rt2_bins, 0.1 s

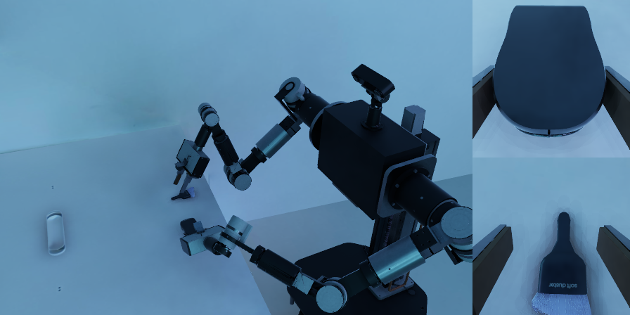R 620 -392 67, 50 4 -87, 8 -100 0, 51. L 659 -144 42, -1 -87 -50, -100 0 2, 56. Base. Camera 1088 1098 1255, -35 -75 -56, -90 43 0

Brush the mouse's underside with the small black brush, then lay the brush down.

0 128 127 128 128 128 128 79 128 128 128 128 127 128 83 128 128 128
